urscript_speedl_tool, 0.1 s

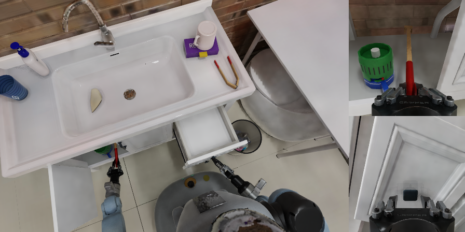R 196 990 86, -68 15 71, 34 93 12, 50. L -362 1256 108, -14 53 84, 99 0 16, 18. Camera 1339, 0 95 30, 100 0 0

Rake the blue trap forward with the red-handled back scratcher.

speedl(in_tool([0.000, 0.000, 0.000, 0.00, 0.00, 0.00]), a=5) # right
rq_move(131) # right
speedl(in_tool([-0.010, -0.004, 0.110, 0.02, -0.03, 0.01]), a=5) # left
rq_move(255) # left
